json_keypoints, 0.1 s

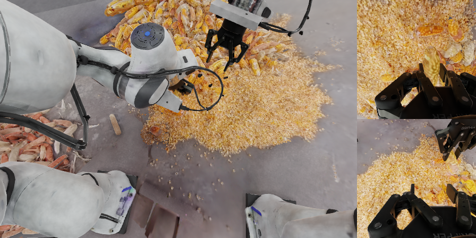R 473 -46 231, -49 26 -83, 45 89 1, 66. L 404 87 144, 22 -9 -97, 31 95 -2, 35. Camera 74 3 703, 35 11 -93, 14 -99 -7
{"right": {"points": [531.9, -77.2, 330.8, 453.4, -84.7, 230.7, 492.0, -8.3, 231.3]}, "left": {"points": [377.3, 98.1, 260.3, 412.7, 112.6, 143.4, 395.7, 60.8, 144.5]}}

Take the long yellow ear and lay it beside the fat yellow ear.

{"right": {"points": [544.2, -140.6, 359.3, 466.3, -152.1, 258.9, 503.2, -73.9, 258.6]}, "left": {"points": [390.0, 177.2, 248.2, 415.5, 183.1, 130.7, 413.4, 163.2, 130.9]}}
